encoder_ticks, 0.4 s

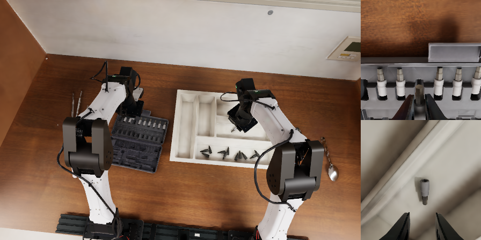R joints 11 122 97 -59 3 57, 427 -177 66, 9 -3 -100, -73 -69 -5, 24. L joints 0 123 98 -60 -1 6, 429 258 57, 5 0 -100, -9 -100 -1, 11. Camera 58 35 845, 43 3 -90, 10 -99 2
2173,3438,3147,1380,2084,2697,24,2048,3449,3161,1361,2039,2116,11

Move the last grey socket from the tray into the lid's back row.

2173,3438,3146,1380,2086,2699,23,2047,3445,3150,1368,2038,2114,5
